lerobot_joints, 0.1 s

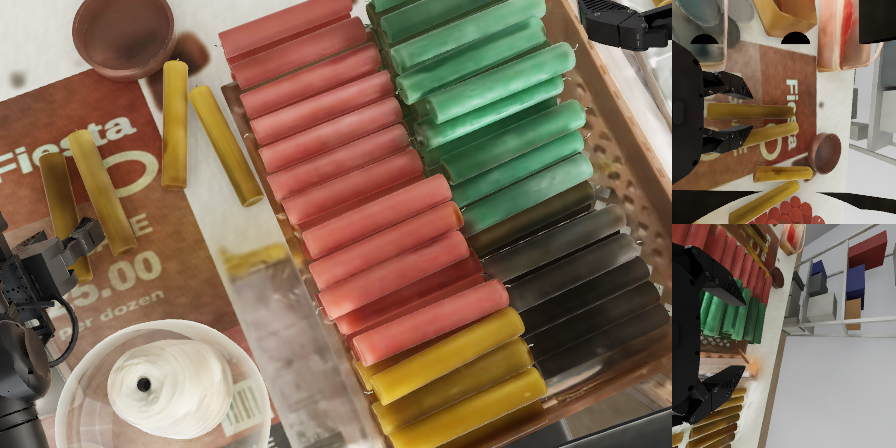R joints 5 -15 -20 -140 11 75 49, 475 -338 308, 77 23 -60, 28 -96 0, 108. L joints -2 17 6 -96 14 63 -9, 476 321 31, 51 -7 -86, -2 -100 7, 53. Camera 166 55 943, 23 -8 -97, -32 -95 0
{"right_j1.pos": 5.1, "right_j2.pos": -15.1, "right_j3.pos": -20.5, "right_j4.pos": -139.9, "right_j5.pos": 10.7, "right_j6.pos": 75.0, "right_j7.pos": 48.9, "right_grip.pos": 100, "left_j1.pos": -2.2, "left_j2.pos": 17.4, "left_j3.pos": 6.4, "left_j4.pos": -96.3, "left_j5.pos": 14.1, "left_j6.pos": 62.8, "left_j7.pos": -8.7, "left_grip.pos": 49}

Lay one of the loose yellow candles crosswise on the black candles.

{"right_j1.pos": 5.1, "right_j2.pos": -15.1, "right_j3.pos": -20.5, "right_j4.pos": -139.9, "right_j5.pos": 10.7, "right_j6.pos": 75.0, "right_j7.pos": 48.9, "right_grip.pos": 100, "left_j1.pos": -2.1, "left_j2.pos": 17.4, "left_j3.pos": 6.0, "left_j4.pos": -95.1, "left_j5.pos": 14.2, "left_j6.pos": 61.5, "left_j7.pos": -8.6, "left_grip.pos": 12}
